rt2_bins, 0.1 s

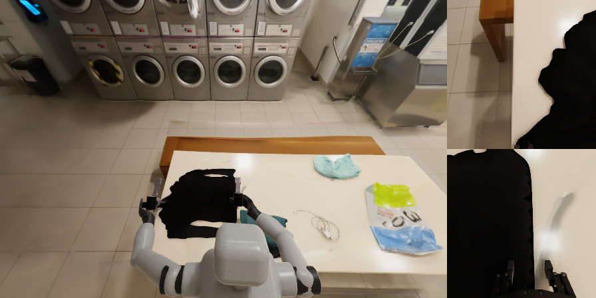R 561 -47 25, 50 -3 -87, -6 -100 0, 45. L 535 508 21, 50 6 -86, 2 -100 -6, 12. Camera -88 53 1289, 67 0 -74, 0 -100 0

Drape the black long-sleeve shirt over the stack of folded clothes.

0 128 128 126 128 128 128 88 128 128 128 128 128 128 255
